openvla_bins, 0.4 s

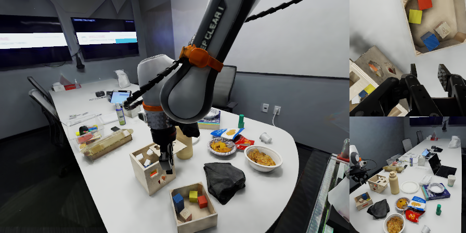R -16 170 499, 12 90 41, -6 42 -91, 36. Camera 542, -9 -90 -42

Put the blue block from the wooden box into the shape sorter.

139 158 130 123 78 107 104
